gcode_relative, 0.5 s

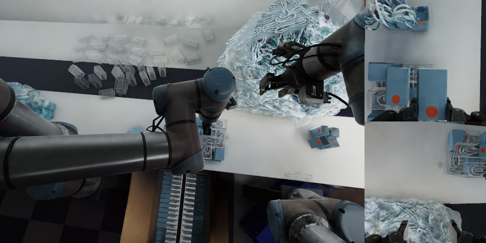R 375 -251 256, 11 14 -98, -1 99 14, 62. L 285 -48 129, 0 1 -100, 100 0 0, 42. Camera 84 -8 754, 30 9 -95, 12 -99 -6

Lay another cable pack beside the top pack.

T1 G91 G1 X0.0 Y0.0 Z0.0 A0.0 B0.0 C0.0 S62.6
T2 G91 G1 X-0.3 Y0.8 Z-10.8 A0.0 B0.0 C0.0 S28.5
